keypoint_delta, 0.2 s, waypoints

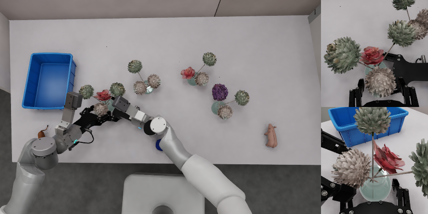R -216 873 230, -85 34 40, 43 1 90, 72. L -232 815 197, 37 67 64, 92 -19 -34, 68. Camera 895, 0 97 25, 100 0 0

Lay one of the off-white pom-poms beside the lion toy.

R502500502500502499500500499 L500500501497501502505499499
